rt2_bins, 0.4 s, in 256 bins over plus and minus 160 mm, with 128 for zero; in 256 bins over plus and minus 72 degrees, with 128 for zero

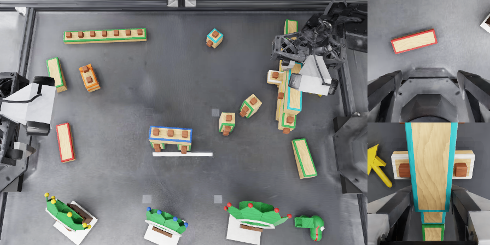R 199 -269 79, 2 0 -100, 15 99 0, 31. L -1 276 213, -1 -13 -99, -100 0 1, 56. Camera -156 -1 806, 29 0 -96, 0 -100 0

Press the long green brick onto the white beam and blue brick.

0 128 128 125 128 128 128 255 128 128 128 128 128 128 0
